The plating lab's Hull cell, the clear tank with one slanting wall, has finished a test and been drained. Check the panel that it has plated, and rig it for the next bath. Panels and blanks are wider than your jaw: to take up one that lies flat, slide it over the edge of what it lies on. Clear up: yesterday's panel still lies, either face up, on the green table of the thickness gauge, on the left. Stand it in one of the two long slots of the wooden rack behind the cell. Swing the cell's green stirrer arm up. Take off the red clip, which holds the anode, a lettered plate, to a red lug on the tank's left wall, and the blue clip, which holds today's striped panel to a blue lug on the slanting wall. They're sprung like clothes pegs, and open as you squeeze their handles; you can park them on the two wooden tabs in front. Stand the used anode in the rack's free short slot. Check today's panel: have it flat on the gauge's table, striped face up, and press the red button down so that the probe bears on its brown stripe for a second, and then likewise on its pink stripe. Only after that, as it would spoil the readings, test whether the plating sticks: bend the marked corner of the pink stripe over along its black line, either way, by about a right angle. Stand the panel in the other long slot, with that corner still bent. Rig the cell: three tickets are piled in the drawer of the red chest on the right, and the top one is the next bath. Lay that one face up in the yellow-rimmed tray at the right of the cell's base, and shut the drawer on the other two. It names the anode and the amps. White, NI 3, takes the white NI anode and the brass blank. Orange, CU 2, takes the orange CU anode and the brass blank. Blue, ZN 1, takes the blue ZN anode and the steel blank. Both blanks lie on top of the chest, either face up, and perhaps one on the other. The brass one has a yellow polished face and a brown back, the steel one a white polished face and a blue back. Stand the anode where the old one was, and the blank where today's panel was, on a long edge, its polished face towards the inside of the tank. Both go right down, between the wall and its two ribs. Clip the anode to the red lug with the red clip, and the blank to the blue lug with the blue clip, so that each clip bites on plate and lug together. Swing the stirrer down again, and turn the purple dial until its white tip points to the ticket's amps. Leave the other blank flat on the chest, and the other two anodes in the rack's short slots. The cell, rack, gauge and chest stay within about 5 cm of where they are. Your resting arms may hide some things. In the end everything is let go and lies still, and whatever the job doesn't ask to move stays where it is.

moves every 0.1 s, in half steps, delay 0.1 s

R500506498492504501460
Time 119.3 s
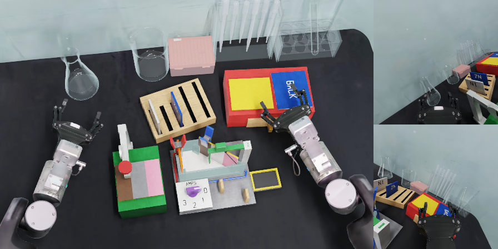C565 R549738382459507591585465540070e603716248 L440738373522508597590536477069e410713234

R500514494484506501460
R501524484466514501469
R504534478450522502488
R498532472444524503500
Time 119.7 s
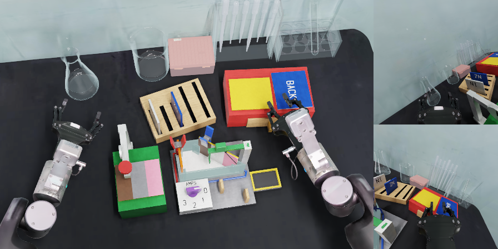C565 R550743380467525591588473539030e602717248 L440738373522508597590536477069e410713234

R494532469443526505500
R492532473443528505500
R492532477443530505500
R489532489445530506500
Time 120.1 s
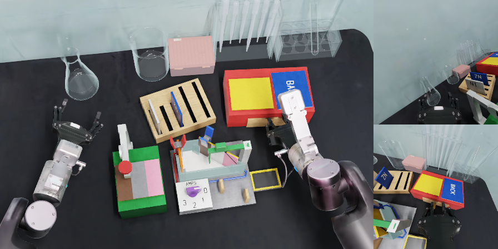C565 R551754373484562577595490528029e595720251 L440738373522508597590536477069e410713234

R488534497449528506500
R488524505465520505500
R491512509480512502500
R502508506490506499500
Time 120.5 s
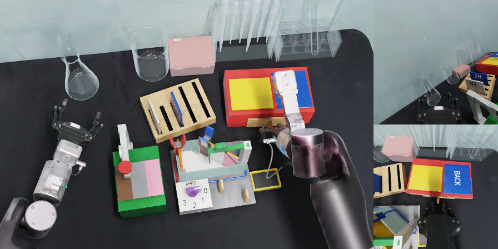C565 R548760371492583556599500513029e580721262 L440738373522508597590536477069e410713234

R506502504494502498500
Re515490511
R504500502
R506500502
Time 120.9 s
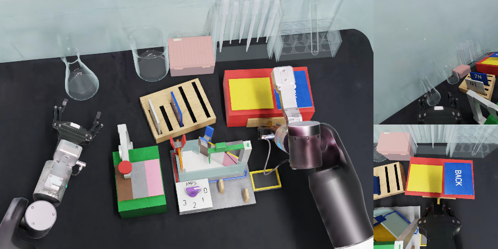C565 R548761371494585552599500512029e582718266 L440738373522508597590536477069e410713234

hold
hold
hold
hold
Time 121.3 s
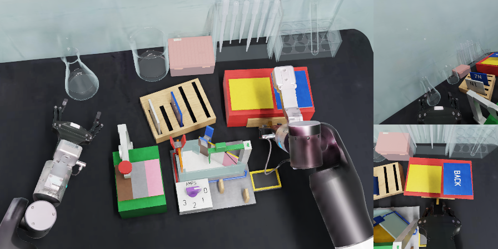C565 R549761372494585553599500512029e582718266 L440738373522508597590536477069e410713234

hold
hold
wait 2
R500510506
R497522514
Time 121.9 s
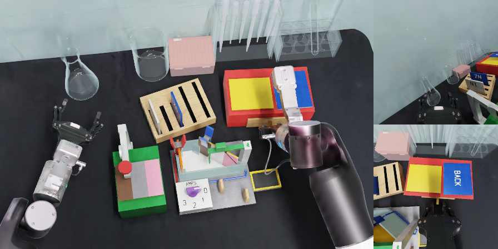C565 R549761372494585552599500512029e582718266 L440738373522508597590536477069e410713234

R499526516
R499524514e523482516
R499514510e527482514
R506506504
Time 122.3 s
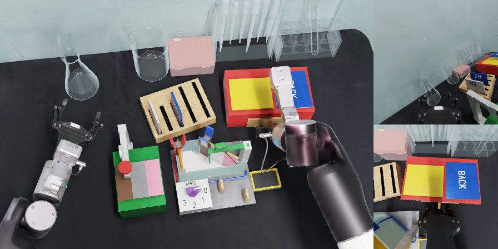C565 R548766374493585552599501512028e584716269 L440738373522508597590536477069e410713234

R504500504
R502498504
R502498504
R502498502
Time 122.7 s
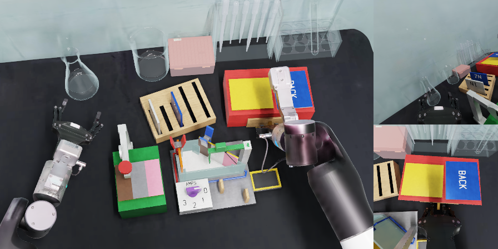C565 R548767374494585552599500512028e586715270 L440738373522508597590536477069e410713234

R502496502
R502496502
R500498502
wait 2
R500498502502502500472
R500498502502502500472
R496500500500500502483
R496502498500500500492
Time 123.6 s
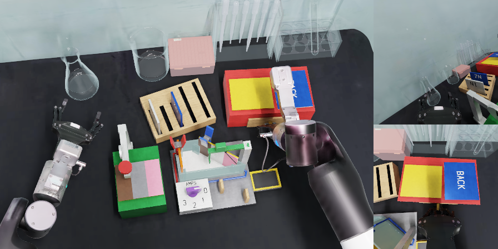C565 R549766375495585553599500511010e586715270 L440738373522508597590536477069e410713234

R496500498500500500492
R498500498500500500492
R497500486
R498500472
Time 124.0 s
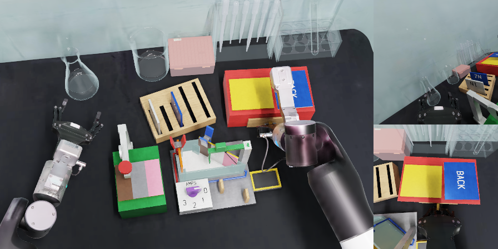C565 R549766375495585553599499510010e586715269 L440738373522508597590536477069e410713234

R499500458
R500500448e537504467
R501500444e545500465
R502502444
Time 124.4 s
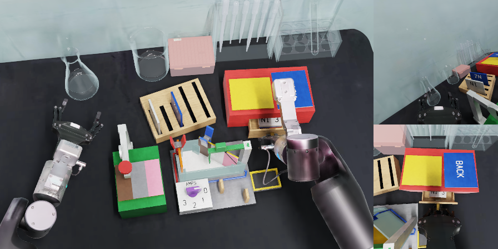C565 R549766366495585553600500510010e590717263 L440738373522508597590536477069e410713234

R500502454
R499500464
R498500478e530488496
R497500488e534480507
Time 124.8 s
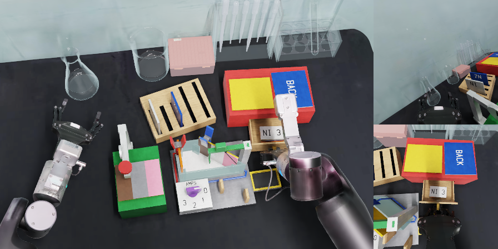C565 R550766358495585553600499510010e594718257 L440738373522508597590536477069e410713234

R498500496
hold
hold
hold
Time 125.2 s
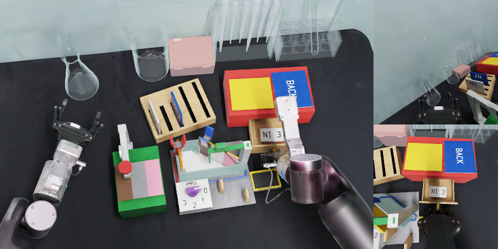C565 R550766358495585553599499510010e598716258 L440738373522508597590536477069e410713234

R498500500500498500540
R498500500500498500540
R500502498500500500540
R506504498498500500531
R504502498498500500519
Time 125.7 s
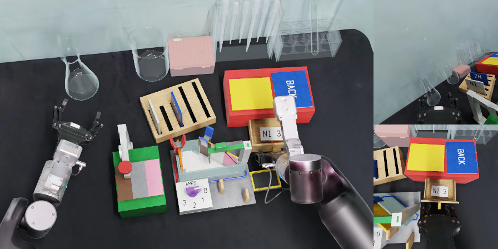C565 R549766357494584553599500511053e598716258 L440738373522508597590536477069e410713234

R504502500500500500509
hold
hold
hold
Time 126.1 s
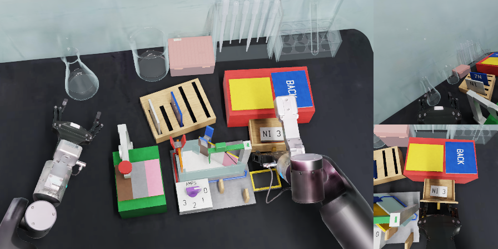C565 R549766358494584553599500511067e598715258 L440738373522508597590536477069e410713234

hold
R501488490
R501474482
R503462482498502498500
R505458486e519484512
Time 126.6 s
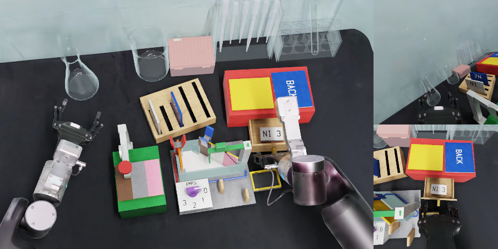C565 R550763355495585553599499511067e599715258 L440738373522508597590536477069e410713234

R500462504498502502500e522474528
R510466521498502498500
R502472546496504498500
R493478564494506500500e480470571
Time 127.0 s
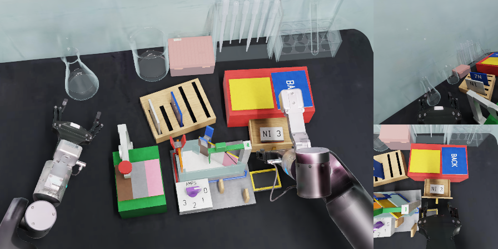C565 R551757356496587550600499509067e601712262 L440738373522508597590536477069e410713234

R487484563496506502500e486462569
R496490556
R495496532
R495496518498500500500e504476524
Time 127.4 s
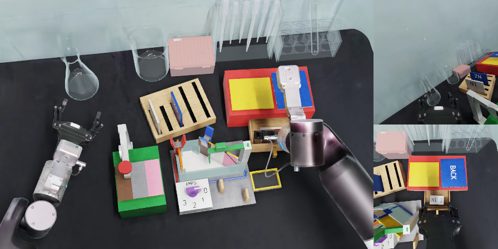C565 R550755367497588548600500506067e598707272 L440738373522508597590536477069e410713234

R495498508e511478517
R504494506
hold
hold
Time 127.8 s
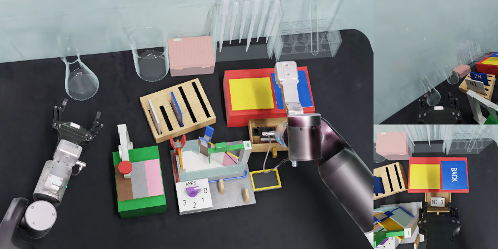C565 R549755368497588547600500506067e598704275 L440738373522508597590536477069e410713234

hold
R500506504502502500500
R502516506
R500528504500504500500
R500534502e502494506
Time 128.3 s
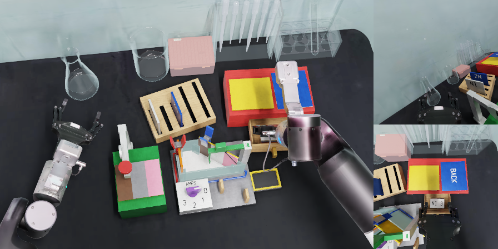C565 R549756369498588548600500505067e598704275 L440738373522508597590536477069e410713234

R496530500498502500500e503492508
R504522504
R502512504
R500506502500502500500
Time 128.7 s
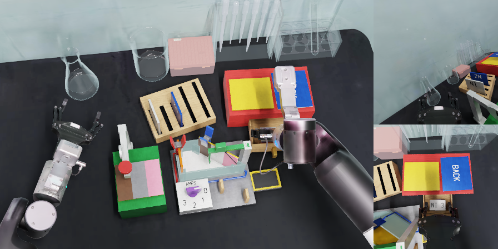C565 R549762369499588547600500503067e598704276 L440738373522508597590536477069e410713234

hold
hold
hold
hold
R500500500500500500479
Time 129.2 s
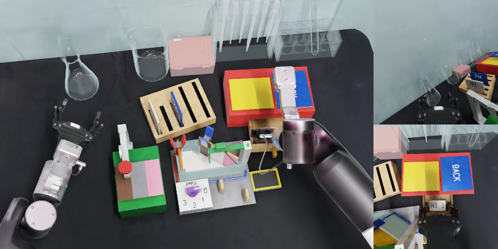C565 R549762369499588547600500503067e598704276 L440738373522508597590536477069e410713234

R500500500500500500479
R500500500500500500485
R500500500500500500493
R500500500500500500493
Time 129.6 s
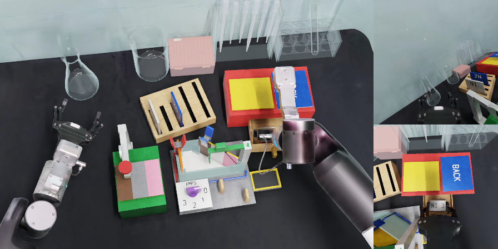C565 R549762369499588547600500503054e598704276 L440738373522508597590536477069e410713234

R500500500500500500493
R500484500
R500468500
R498458498502498500490
R502458494504496500490
R502468476506494500490
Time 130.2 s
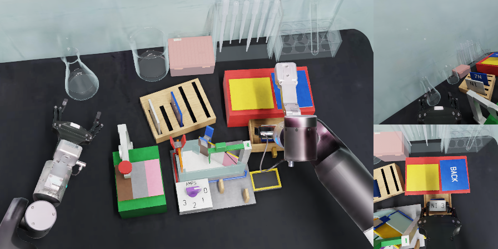C565 R549757369499588547600500503053e599703276 L440738373522508597590536477069e410713234

R505476460506492498490e548482480
R498496426502488500490e559482465
R496508403500484500490
R480530398496486502490
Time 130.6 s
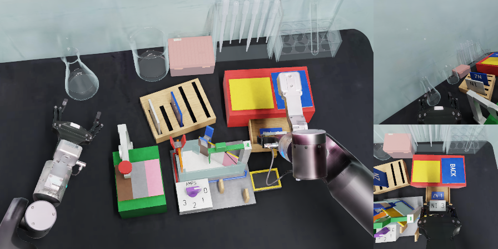C565 R549752359496586551600500509053e607701271 L440738373522508597590536477069e410713234

R469546405494490502490
R473550436494494500490
R485550463496498498490
R493536485
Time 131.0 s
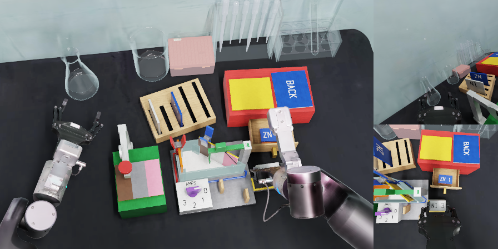C565 R545760345493587548599500515053e611702264 L440738373522508597590536477069e410713234

R495530490e500498502
R498518496e504494506
R502508498
hold
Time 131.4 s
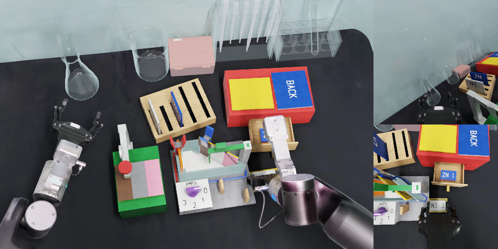C565 R544765343493588547599500515053e611703264 L440738373522508597590536477069e410713234

hold
hold
hold
R500500500500498500514
R500500500500500500512
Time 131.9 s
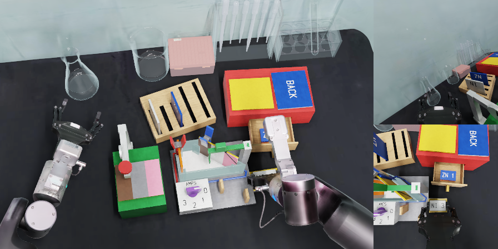C565 R544765343493588547599500515054e611703264 L440738373522508597590536477069e410713234

R500500500500500498509
hold
hold
hold
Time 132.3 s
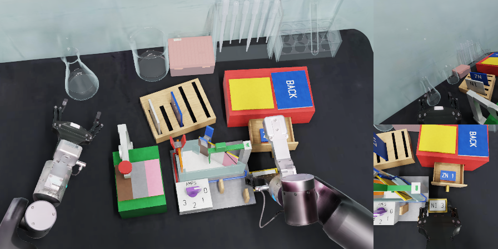C565 R544765343493588548599499515064e611703264 L440738373522508597590536477069e410713234

hold
R500490500
R500480500
R502474504502500502500
R507476509506500502500
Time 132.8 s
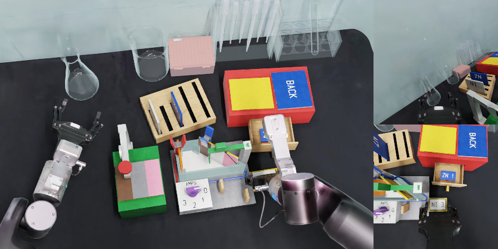C565 R544763343493588547599500515064e611702264 L440738373522508597590536477069e410713234

R513484513508502503500
R515492517510504503500
R529508536516508501500
R542518554522512500500
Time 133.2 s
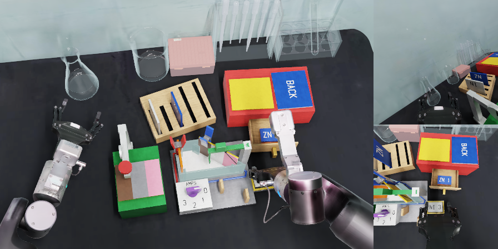C565 R546760347492584554599500513064e613701263 L440738373522508597590536477069e410713234

R537522559518512499500
R519520558514508501500
R503510564508504501500
R496504570
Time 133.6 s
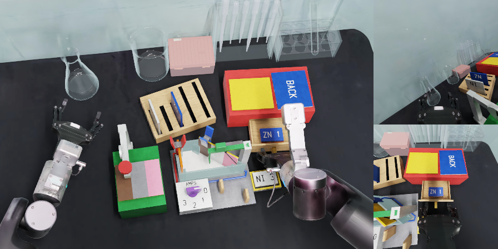C565 R552764359496577564600499507064e612702264 L440738373522508597590536477069e410713234

R496496574
R496494572
R498496552
R497496534
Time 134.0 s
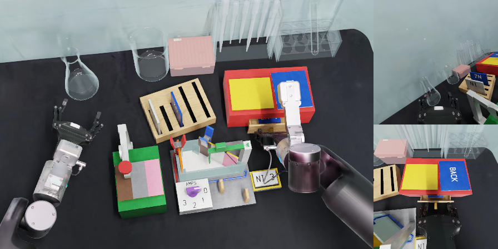C565 R551764372496577564600499507064e605703271 L440738373522508597590536477069e410713234

R499498518
R499498510
R500498504
R500498504
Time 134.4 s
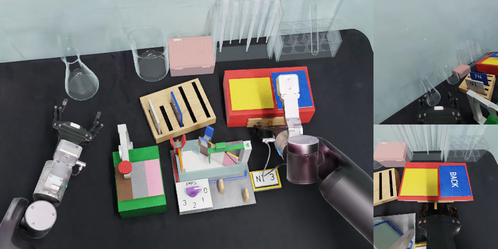C565 R551764375496577564600499506064e603702273 L440738373522508597590536477069e410713234

R500496504
R500496504
R500496504
R500496504
R500496502
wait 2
R500482496500500500476
R501464490500500500476
R497448492500500500484
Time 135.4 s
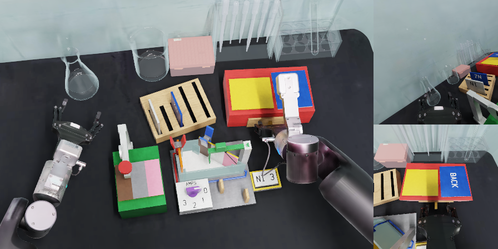C565 R550761375496576564600499506051e604702273 L440738373522508597590536477069e410713234

R493444491
R479446510496498500500
R476454530
R460464567
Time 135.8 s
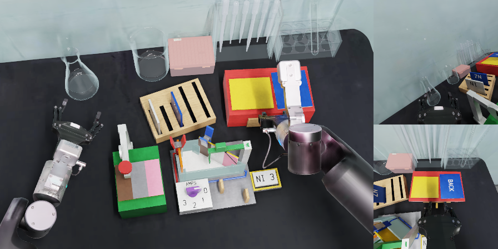C565 R548750377497577564600499506041e602700276 L440738373522508597590536477069e410713234

R454476593
R447498608
R449514612496500500500
R466524576494500500500
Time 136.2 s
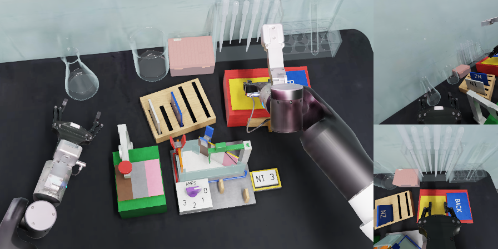C565 R539746396496577564600500507041e588695288 L440738373522508597590536477069e410713234

R480518545
R495518518
R496514506
R498510498
